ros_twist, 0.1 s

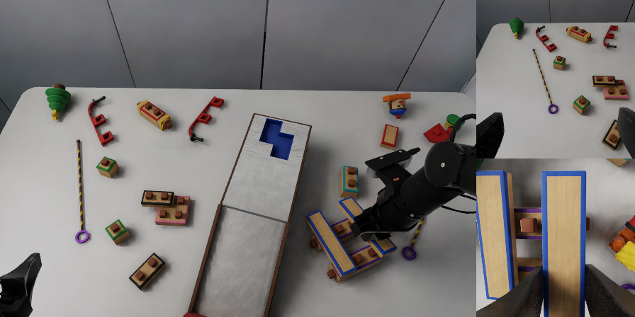R 232 -237 77, 5 17 -98, 40 -91 -14, 31. L 99 308 248, 85 4 -52, 6 -100 3, 94. Camera -35 5 665, 58 1 -81, 1 -100 0

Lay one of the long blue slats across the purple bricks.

right_twist: {linear: {x: 0.025, y: 0.001, z: 0.016}, angular: {x: 0.00, y: -0.08, z: -0.04}}
right_gripper: {position: 0.017}
left_twist: {linear: {x: 0.000, y: 0.000, z: 0.000}, angular: {x: 0.00, y: 0.00, z: 0.00}}
left_gripper: {position: 0.094}
